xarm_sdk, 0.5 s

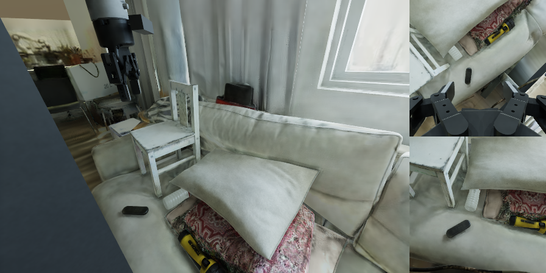R 274 184 581, 0 0 -100, -77 -64 0, 71. Camera 47 -237 661, 69 57 -45, 60 -79 -8
arm.set_servo_cartesian([274.5, 184.1, 581.1, 179.9, -0.1, -50.3])
arm.set_gripper_position(712)

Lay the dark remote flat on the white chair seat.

arm.set_servo_cartesian([257.3, 234.4, 433.6, 179.4, 0.0, -52.6])
